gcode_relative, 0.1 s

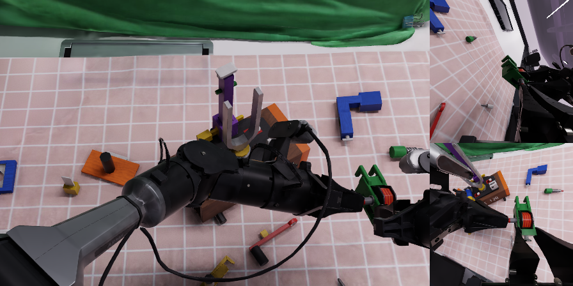R 288 -212 175, 47 33 -82, 21 -94 -26, 32. L 306 -159 177, 3 -93 -36, -47 -33 82, 0. Camera -1 14 861, 49 1 -87, 3 -100 0

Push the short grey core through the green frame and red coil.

T1 G91 G1 X0.0 Y0.0 Z0.0 A0.0 B0.0 C0.0 S0.0
T2 G91 G1 X0.7 Y-1.5 Z0.2
